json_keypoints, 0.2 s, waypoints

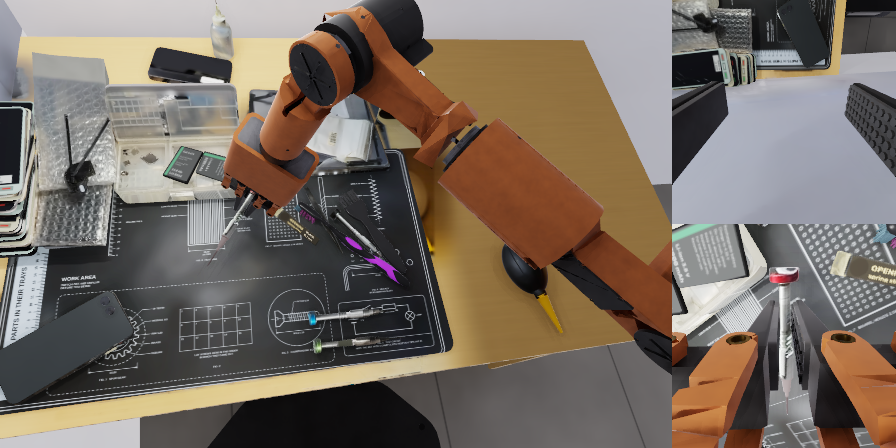R 481 103 54, 17 20 -96, -52 -81 -27, 8. L 382 391 339, -3 -1 -100, -100 2 3, 73. Camera 200 88 608, 40 -17 -90, -13 -98 13
{"right": {"points": [460.8, 78.7, 170.1, 488.7, 114.5, 58.2, 474.2, 91.9, 50.8]}, "left": {"points": [386.0, 392.6, 459.4, 336.0, 392.1, 340.8, 428.5, 390.1, 338.0]}}

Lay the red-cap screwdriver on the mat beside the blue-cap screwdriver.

{"right": {"points": [458.5, 74.5, 176.1, 482.2, 109.9, 63.4, 472.1, 91.2, 57.5]}, "left": {"points": [385.9, 392.6, 459.4, 336.1, 392.1, 340.9, 428.6, 390.1, 338.1]}}
